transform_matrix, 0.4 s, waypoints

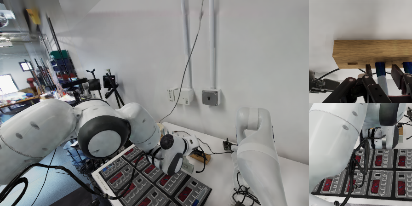R 798 21 50, 71 12 -69, -17 98 -1, 37. Camera 290 -402 644, 50 80 -34, 81 -57 -16
matrix: -0.679 -0.173 0.714 0.798 -0.123 0.985 0.121 0.021 -0.724 -0.006 -0.690 0.050; gripper: 0.037

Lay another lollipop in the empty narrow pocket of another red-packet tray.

matrix: -0.683 -0.172 0.710 0.795 -0.121 0.985 0.122 0.022 -0.720 -0.003 -0.694 0.050
